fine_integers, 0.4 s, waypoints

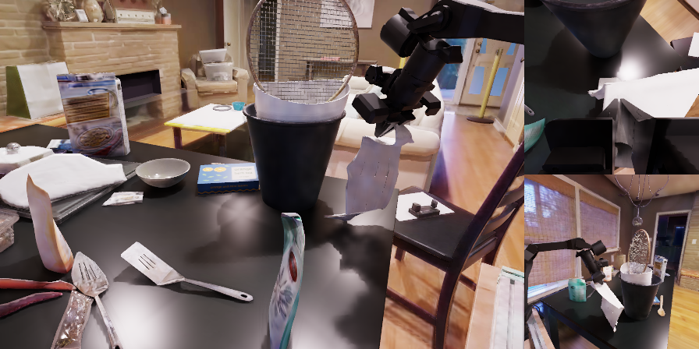R 359 -187 279, 41 -21 -89, -45 -89 0, 2. Camera 169 502 477, 53 -74 -41, -81 -59 2
35874,-18741,27872,28699,-6869,6988,187

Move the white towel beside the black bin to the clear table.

40831,-2760,26491,28787,-6305,6966,0
